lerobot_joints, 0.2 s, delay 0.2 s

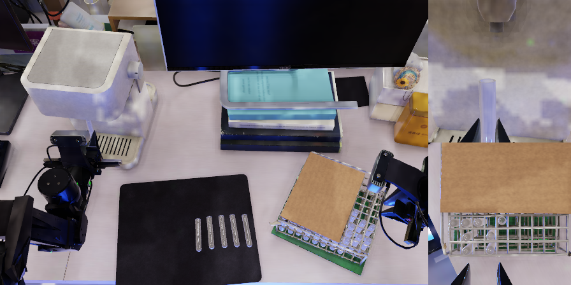R joints -11 91 81 -71 -27 -74, 318 -282 162, 17 41 -90, 91 -42 -2, 19. L joints 4 119 46 72 5 -1, 518 317 101, 100 -3 -7, -3 -100 3, 10. Camera 3 -1 866, 54 4 -84, 2 -100 -4
{"right_j1.pos": -10.8, "right_j2.pos": 90.9, "right_j3.pos": 80.6, "right_j4.pos": -71.5, "right_j5.pos": -26.7, "right_j6.pos": -73.6, "right_grip.pos": 21, "left_j1.pos": 3.7, "left_j2.pos": 119.0, "left_j3.pos": 45.9, "left_j4.pos": 71.8, "left_j5.pos": 5.5, "left_j6.pos": -0.6, "left_grip.pos": 12}

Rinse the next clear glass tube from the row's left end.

{"right_j1.pos": -10.8, "right_j2.pos": 90.9, "right_j3.pos": 80.6, "right_j4.pos": -71.5, "right_j5.pos": -26.7, "right_j6.pos": -73.6, "right_grip.pos": 21, "left_j1.pos": 4.0, "left_j2.pos": 127.9, "left_j3.pos": 50.2, "left_j4.pos": 87.7, "left_j5.pos": 8.1, "left_j6.pos": -1.2, "left_grip.pos": 5}
